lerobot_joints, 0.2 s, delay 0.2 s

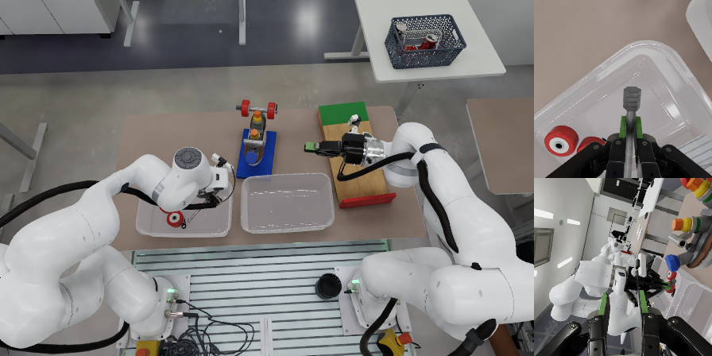R joints 5 -32 -4 -160 95 99 -55, 367 -154 311, 16 99 0, 32 -5 -95, 35. L joints -44 -31 5 -158 8 131 0, 295 186 101, 7 0 -100, -66 -75 -5, 10. Camera -146 5 1179, 43 -3 -90, -5 -100 1
{"right_j1.pos": 4.7, "right_j2.pos": -32.4, "right_j3.pos": -4.0, "right_j4.pos": -159.9, "right_j5.pos": 95.1, "right_j6.pos": 99.2, "right_j7.pos": -54.8, "right_grip.pos": 39, "left_j1.pos": -43.8, "left_j2.pos": -30.5, "left_j3.pos": 5.1, "left_j4.pos": -157.9, "left_j5.pos": 7.6, "left_j6.pos": 130.9, "left_j7.pos": 0.3, "left_grip.pos": 12}

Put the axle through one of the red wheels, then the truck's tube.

{"right_j1.pos": 8.0, "right_j2.pos": -30.8, "right_j3.pos": -0.1, "right_j4.pos": -158.7, "right_j5.pos": 101.1, "right_j6.pos": 103.2, "right_j7.pos": -55.8, "right_grip.pos": 39, "left_j1.pos": -47.0, "left_j2.pos": -31.2, "left_j3.pos": 4.1, "left_j4.pos": -150.6, "left_j5.pos": 9.7, "left_j6.pos": 124.5, "left_j7.pos": 7.1, "left_grip.pos": 0}
